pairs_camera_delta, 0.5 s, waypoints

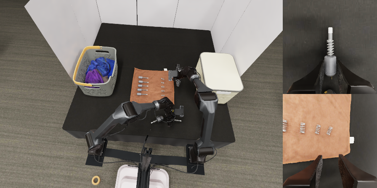R 243 -132 1175, -27 5 96, 3 -100 6, 29. L 212 179 1070, 27 55 79, -15 84 -53, 21. Camera 1031, 0 -52 -85

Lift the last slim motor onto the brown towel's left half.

R: rotation rx=-0.1 ry=+0.0 rz=+0.0 grip=+1 | L: position x=-110 y=-62 z=-22 rotation rx=-1.5 ry=+1.9 rz=-7.5 grip=-11
